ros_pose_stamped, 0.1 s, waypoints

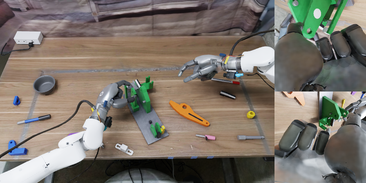R 566 -175 198, -44 75 -49, -83 -12 55, 56, tips -49 -129 237, -47 -198 238, -14 -141 137, 7 -140 130, 21 -146 122. L 550 35 126, 31 -75 -59, 94 35 4, 34, tips -61 149 220, -61 193 220, -25 149 131, -6 151 126, 10 156 118. Camera 37 28 877, 57 -1 -82, -3 -100 0
right_pose: {position: {x: 0.5659, y: -0.1750, z: 0.1979}, orientation: {x: -0.560, y: 0.658, z: 0.495, w: 0.090}}
right_gripper: {position: 0.0563}
right_thumb: {thumb_x: -0.0488, thumb_y: -0.1285, thumb_z: 0.2374}
right_index: {index_x: -0.0469, index_y: -0.1979, index_z: 0.2377}
right_middle: {middle_x: -0.0136, middle_y: -0.1411, middle_z: 0.1367}
right_ring: {ring_x: 0.0070, ring_y: -0.1398, ring_z: 0.1302}
right_little: {little_x: 0.0208, little_y: -0.1463, little_z: 0.1221}
left_pose: {position: {x: 0.5498, y: 0.0345, z: 0.1260}, orientation: {x: 0.516, y: 0.727, z: -0.243, w: 0.383}}
left_gripper: {position: 0.0339}
left_thumb: {thumb_x: -0.0606, thumb_y: 0.1489, thumb_z: 0.2196}
left_index: {index_x: -0.0612, index_y: 0.1930, index_z: 0.2202}
left_middle: {middle_x: -0.0249, middle_y: 0.1494, middle_z: 0.1306}
left_ring: {ring_x: -0.0058, ring_y: 0.1509, ring_z: 0.1257}
left_little: {little_x: 0.0102, little_y: 0.1559, little_z: 0.1181}

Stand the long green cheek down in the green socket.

right_pose: {position: {x: 0.5655, y: -0.1750, z: 0.1974}, orientation: {x: -0.561, y: 0.657, z: 0.495, w: 0.091}}
right_gripper: {position: 0.0582}
right_thumb: {thumb_x: -0.0487, thumb_y: -0.1288, thumb_z: 0.2374}
right_index: {index_x: -0.0467, index_y: -0.1975, index_z: 0.2377}
left_pose: {position: {x: 0.5489, y: 0.0370, z: 0.1213}, orientation: {x: 0.511, y: 0.733, z: -0.242, w: 0.378}}
left_gripper: {position: 0.0000}
left_thumb: {thumb_x: -0.0605, thumb_y: 0.1489, thumb_z: 0.2196}
